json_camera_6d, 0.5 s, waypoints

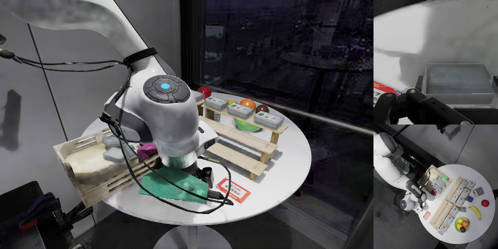R -3 175 575, 8 69 72, -97 -10 21, 83. Camera 453, -1 -87 -49
{"arm": {"position": [-0.003, 0.175, 0.575], "rotation": [-0.220, 0.718, -0.660, -0.972, -0.102, 0.212], "gripper": 0.083}}

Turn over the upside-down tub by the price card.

{"arm": {"position": [-0.002, 0.173, 0.570], "rotation": [-0.248, 0.343, -0.906, -0.969, -0.101, 0.227], "gripper": 0.084}}
